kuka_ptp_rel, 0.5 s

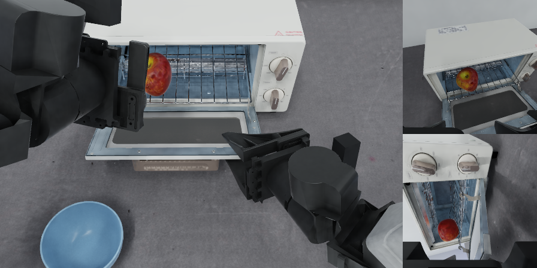R joints 44 91 21 52 23 99, 306 -41 103, 90 32 -30, -29 -8 -96, 41. L joints -36 70 62 -23 -17 -10, 317 117 215, 83 -25 -50, -29 -96 0, 74. Camera -26 17 594, 59 -3 -81, -4 -100 0

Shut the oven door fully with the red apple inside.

R: PTP_REL {A1 -7.55, A2 -6.13, A3 18.12, A4 -34.41, A5 -10.18, A6 5.33}
R: GRIP(52.0)
